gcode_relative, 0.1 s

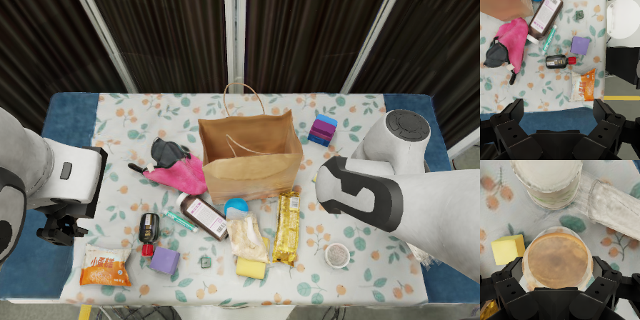R 478 -273 64, 0 0 -100, -60 -80 0, 82. L 341 254 316, 5 1 -100, -100 1 -5, 85. Camera 200 -25 860, 40 4 -92, 6 -100 -2

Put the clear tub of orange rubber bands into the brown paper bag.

T1 G91 G1 X0.7 Y1.2 Z19.3 A0.0 B0.0 C0.2 S70.0
